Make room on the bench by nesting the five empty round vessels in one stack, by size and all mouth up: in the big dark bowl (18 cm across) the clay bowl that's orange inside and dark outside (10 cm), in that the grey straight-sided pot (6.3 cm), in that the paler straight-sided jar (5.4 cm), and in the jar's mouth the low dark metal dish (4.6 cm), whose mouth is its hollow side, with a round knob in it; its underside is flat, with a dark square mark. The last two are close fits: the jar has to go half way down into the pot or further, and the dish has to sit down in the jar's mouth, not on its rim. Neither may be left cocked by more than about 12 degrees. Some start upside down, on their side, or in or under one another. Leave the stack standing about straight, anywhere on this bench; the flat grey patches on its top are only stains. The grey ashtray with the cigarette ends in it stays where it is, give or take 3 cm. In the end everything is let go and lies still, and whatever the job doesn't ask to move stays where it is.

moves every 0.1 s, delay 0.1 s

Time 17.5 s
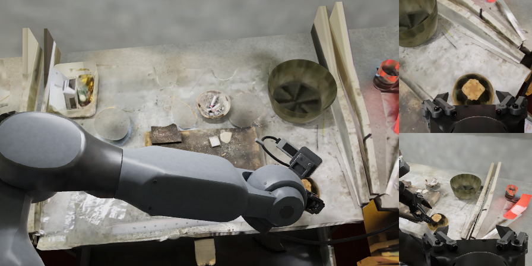C561 R607650292470558576593498538090e607623151 L551702325537586536570500429090e442605299

L506518504
L506522505
L502520503
L500514501
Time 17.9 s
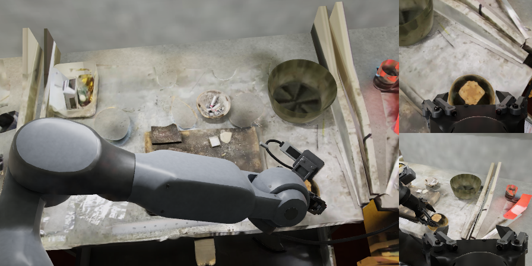C561 R607650292470558576593498538090e607623151 L553709326537586535570499429090e445608299

L499507500500499501460
L500503500500500500460
L500501500500500500460
L498501500500500500460
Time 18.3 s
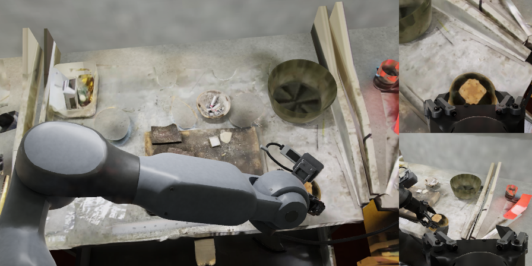C561 R607650292470558576593498538090e607623151 L554711326537586536570500429086e445610299

L499501500500500500460
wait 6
R491499506499500505500 L499492500
R482499513498500511500 L499483500
R475499518497500514490e518489515 L500459503501501496490
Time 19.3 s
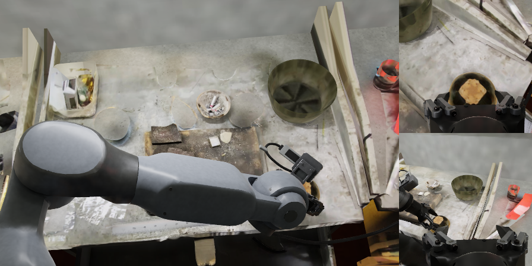C561 R603650295466556575593506537090e609623153 L553709326536586535570500429086e442607299

R473499520496500516490e520483516 L500439506501503492490
R465501524494500520483 L496435513502506481490
R459500530493501525488 L493439517504509472490
R453498533494500526483e526492535 L483454519503510470490
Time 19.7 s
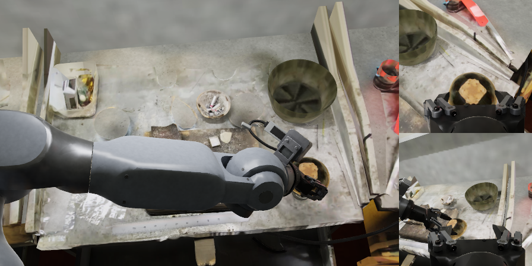C561 R589648306451547573586537535072e618620163 L551686331560573533561484423086e425603296

R454499533493500526488e527482538 L487461516503511469490
R454503531492500526483 L484469519503509470490
R455503532493500526488 L484470521502509470490e473517483
R455501532493500526483e523477553 L483470524503509469490e488518490
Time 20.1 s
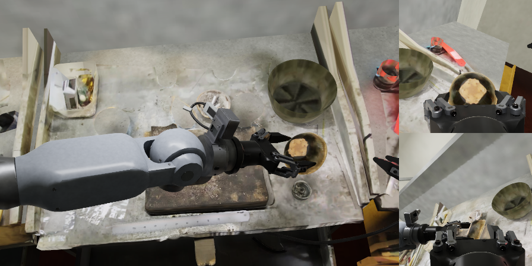C561 R570646321435528571564570531053e629615180 L548671337591535520533462414086e405610289

R455502531493500526488e521470561 L482473526504508470490
R462506524493499521487 L482478525503508473490
R470506519494499516492 L484475525502507473490e523530506
R476502518496500514491 L488478523502505479490e525518509
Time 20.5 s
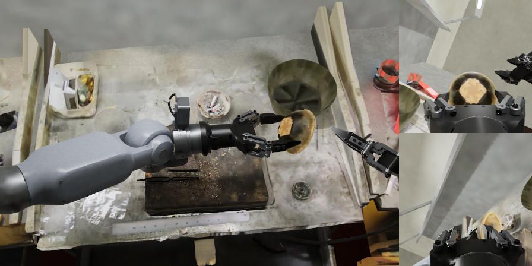C561 R555644334429510569537590525036e636605202 L542659344599491506501457410086e406620287

R478504515496500512494 L491490517502503487490
R489506507497500506500 L495494511501501493490
R497505500 L499496507
R501502500 L500494504
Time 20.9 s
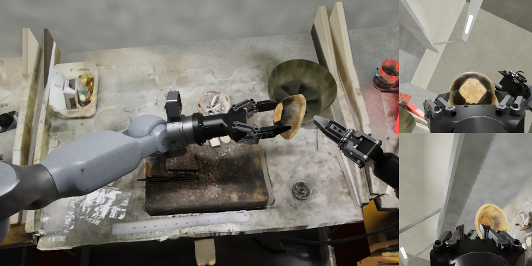C561 R549645338428504569527594523031e637599215 L540658348598481503494458409086e412626289

L501494502
L500494502
L500494502
L501494502
L501494502
L500494502
L500495502
L500495502
L500494502e501495502
L501494502e501495502
L501495500
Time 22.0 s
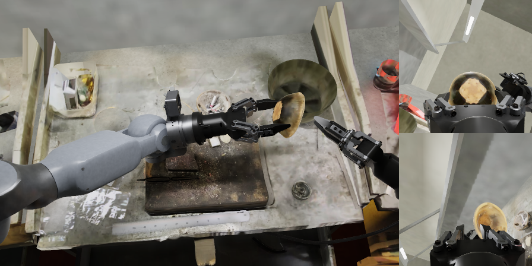C561 R549645338428504569527594522031e637599215 L540657348598480503494458410086e412625289

L501495501
L500495501
L500495502
L500495502
R495502505 L500495502
R490504509 L501495501
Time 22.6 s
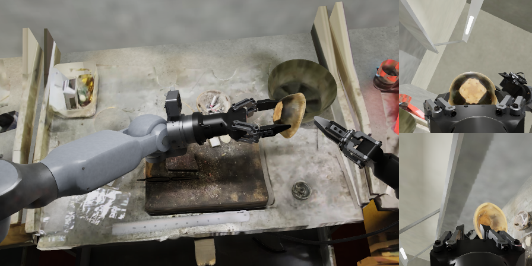C561 R549645339428504570526594522031e637598218 L540657348598480503494458410086e413625289

R484505512 L501495501
R482505515 L500496501
R484503512 L500496501
R488501509 L500496501
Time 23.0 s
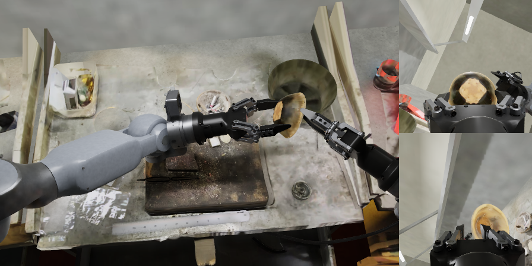C561 R543647344428504569527594522031e635594228 L540657348598480503494458410086e413625289

R494500505500500499470 L500496501
R497499501500500499470 L501496501
R499498500501500500481 L500497501
R498498500501499501492 L501498499500500500460
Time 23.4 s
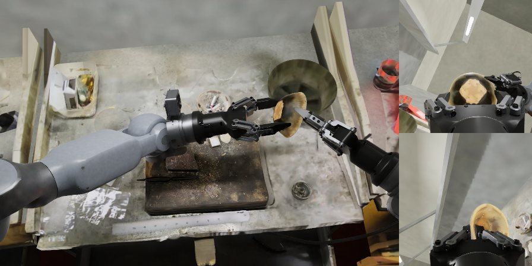C561 R542647346429505570527594522009e635593232 L540657349598480503494458409085e412625289

R498498500500499500492 L501498499500500500460
R498498500500499500492 L501499499500500500460
R498498499 L501499499
R498498499 L501499499
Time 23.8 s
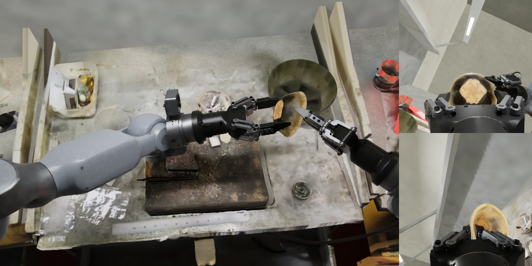C561 R542647346428504569527594522009e635593232 L540657349598480504495458409084e412625289

R498498499 L501499499
R498498499 L501499499
R498498499 L501499499
R498498499 L501499499
R498498499 L501499499
R498499499 L501499499
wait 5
L501500499500500500514
L501500499500500500507
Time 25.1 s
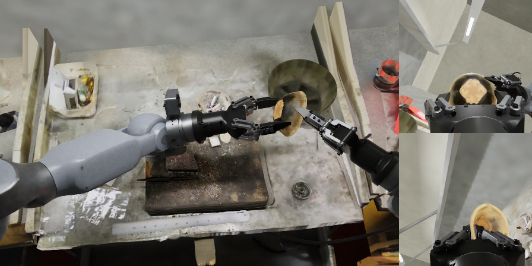C561 R542647346428504569527594522009e635593232 L540656349598480504495458409084e412625289

L501500499500501500505
R502499501
R502500502 L499502501
R502500501 L499502501
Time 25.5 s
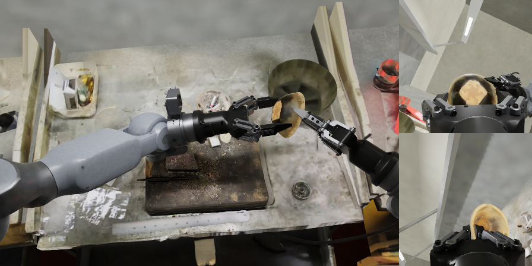C561 R541647345427504569527594522009e635593232 L541656348598480503494458409090e412625289

R502500501 L499502501
R502500501 L490504501
R502500501 L481506500
R504504508501498493492 L459513498499497506500
R505508514502495487492 L443519497497494512500e458463485
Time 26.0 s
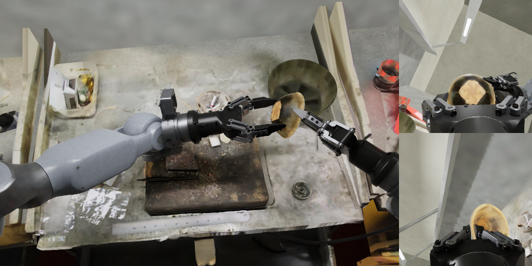C561 R541648346426507567530593523009e634592234 L533657347598482503495458409090e406620286

R506508519504493484492 L433521495495491519500e448445478
R506509520504492482492 L433522490494490524500
R509513526504489477492 L431520487493490524494
R510515531505486472492 L433519487493490524494
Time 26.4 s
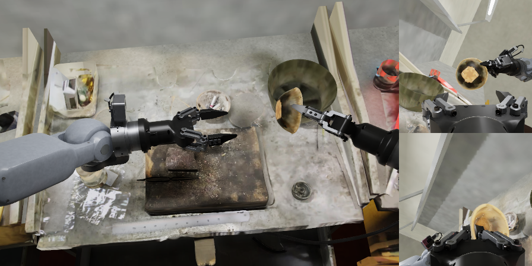C561 R542654352422527556550580532009e631587241 L505666346597515517523454414089e386602275

R512515536507486470492 L433518488493490524493
R512515535507486470492 L433517489493490524500
R511516534506486470492 L432518490494489524500
R511516534506486470492 L432518490494489524500
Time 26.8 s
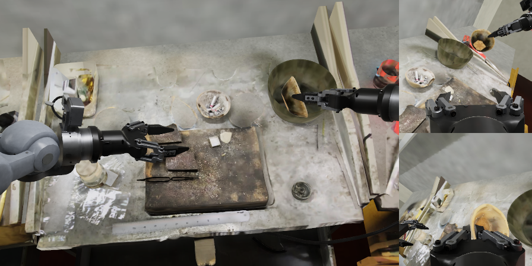C561 R545662364429557542570549551009e620577258 L476674342581551528551461423082e373588258

R511517533505486470492e461482539 L432518490494489524495
R512517533505486470492 L432517491494489524495e487494467
R510516534506486471492 L432518490494489523494e490495474
R511517533506485471492 L433517491494489523500
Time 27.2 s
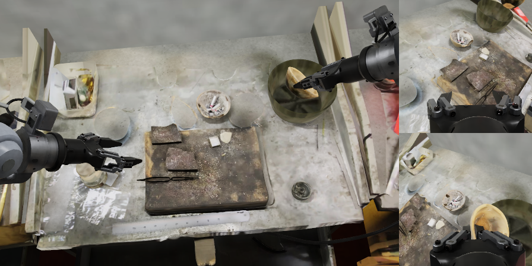C561 R549670377453582532571513570009e604570274 L447682338552579533574478436077e367583246

R511515527504488475492 L443515492494491520500
R509512523503491480492 L455512494496493515500
R509510519503493483492 L461512494496494513500
R508510517503493484492 L463511494496494512500e507480506
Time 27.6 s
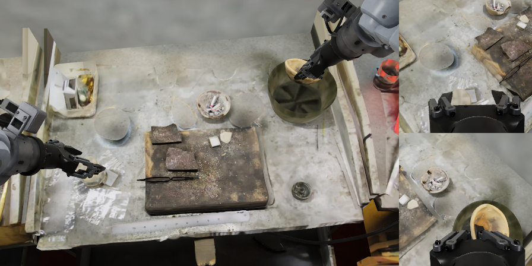C561 R552676385476592530559490580009e588568284 L427687336526591532584496445075e366580243

R506505510502496491492 L478506497498496507500e507481506
R503501504 L490503499500498503500
R505500502e496497500 L497503499
R504500502e496497500 L498502499
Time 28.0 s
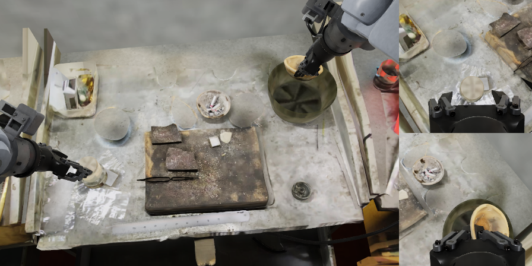C561 R553678388481594530555485582009e582568287 L422688335519593532585500448075e367576244

R503499502 L497502500
R502498502 L497502500
R502498502 L497502500
R502498502 L497502500
R502498502 L497502500
R501498502 L497501500
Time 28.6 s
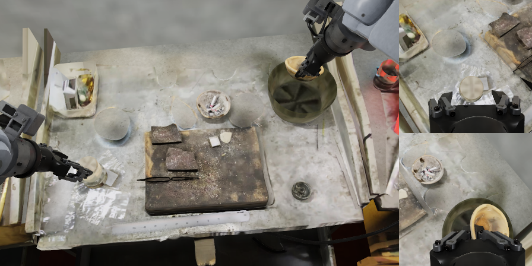C561 R553678388482594530555484582009e582567287 L422688335519593532585500448075e367576244

R501499501 L498501500
R501499501
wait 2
R502509500 L501504503
R503518499 L504508506
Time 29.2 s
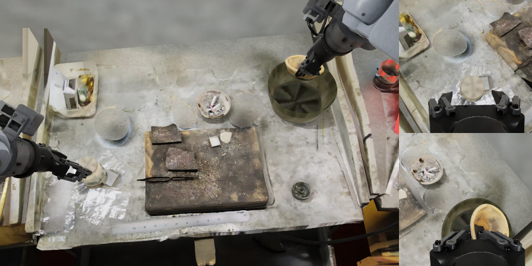C561 R553678388482593531554483582009e582569288 L422689336519593532586500448075e369575245

R505537496 L505514506e513487522
R507549495 L505518506e516485525
R506549494 L499517502
R503542497 L499514499
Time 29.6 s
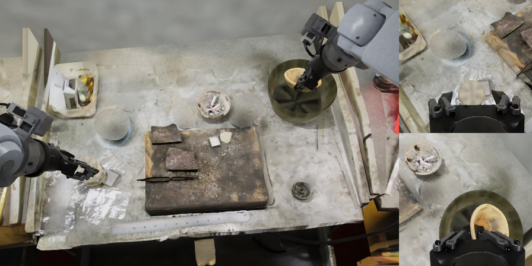C561 R555695386482594530554484582009e582575290 L424695338519593532586500448075e373572252

R501527500 L499508499499500500460e510489511
R500517500 L500503499499501500460e512484511
R499506502 L497499501500501501460
R499502501 L498499500500500500460
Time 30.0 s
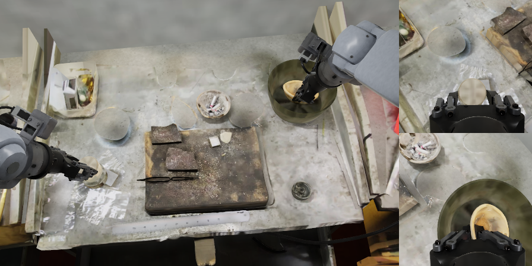C561 R556703386482594530555484582009e582581292 L424697338519593531585500448053e376569255

L500499501500500500460
L500499501500500500460
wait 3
R500500500500500500514
R500500500500500500512
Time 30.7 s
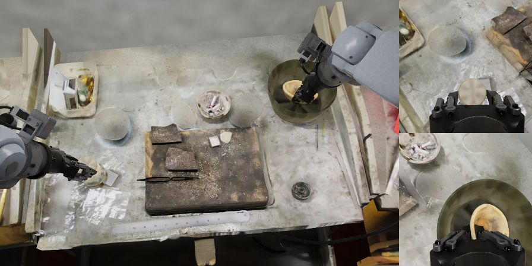C561 R555703387482594530555484582010e582581292 L424697338520593531585500448053e376569255

R500500500500500500509
R500501500
R500501500
R501500499
